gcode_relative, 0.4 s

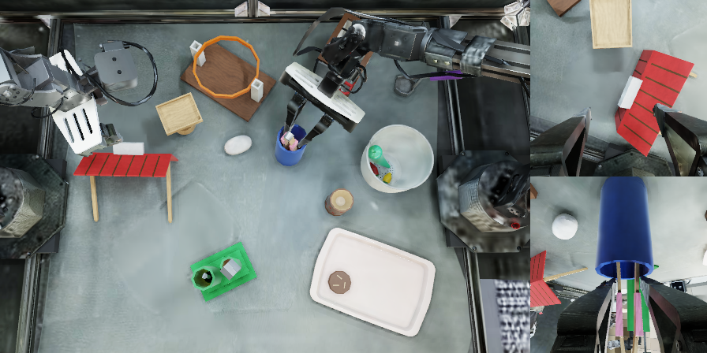R 105 -76 121, -46 42 -78, -63 -78 -5, 21. L 119 238 181, 10 -24 -97, -92 -38 0, 64. Camera -122 -7 845, 21 -2 -98, -1 -100 2

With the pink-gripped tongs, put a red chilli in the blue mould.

T1 G91 G1 X0.5 Y0.0 Z-0.4 A0.0 B0.0 C0.0 S35.6
T2 G91 G1 X0.0 Y0.0 Z0.0 A0.0 B0.0 C0.0 S65.4
